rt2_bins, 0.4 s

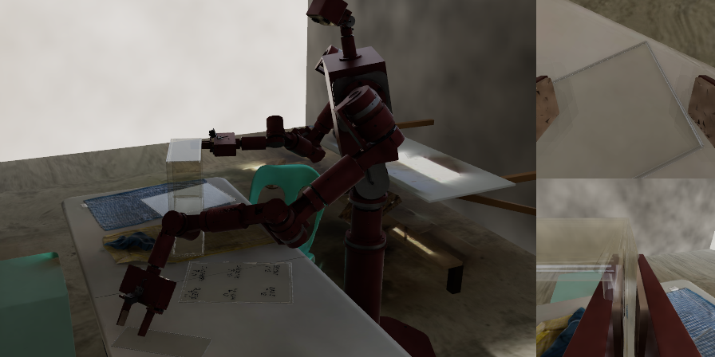R 582 -148 304, 100 10 -1, 10 -100 0, 3. L 663 556 39, 33 47 -82, 79 -61 -3, 73. Base. Head 22 60. Camera 296 1954 951, 1 -94 -34, -100 -2 0

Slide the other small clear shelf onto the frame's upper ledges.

0 128 128 128 128 128 128 255 149 154 122 129 122 109 0 128 128 128 128 128
